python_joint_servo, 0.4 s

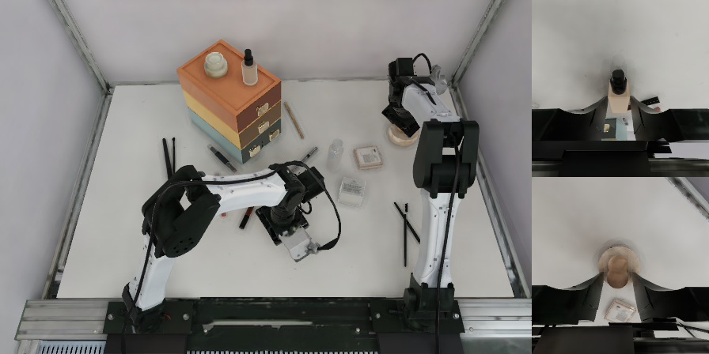R joints 0 135 111 -44 27 48, 525 -365 50, 34 -46 -82, -81 -59 -1, 57. L joints -56 120 83 -53 -4 93, 253 14 21, 6 4 -100, -52 86 0, 44. Camera -173 7 949, 51 3 -86, 0 -100 -3
right.servo_j([-0.008, 2.357, 1.943, -0.761, 0.475, 0.839])
right.gripper.move(0.057)
left.servo_j([-0.978, 2.099, 1.443, -0.925, -0.074, 1.619])
left.gripper.move(0.044)

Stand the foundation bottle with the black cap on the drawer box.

right.servo_j([0.002, 2.311, 1.998, -0.867, 0.481, 0.852])
right.gripper.move(0.058)
left.servo_j([-0.978, 2.100, 1.443, -0.925, -0.074, 1.616])
left.gripper.move(0.018)
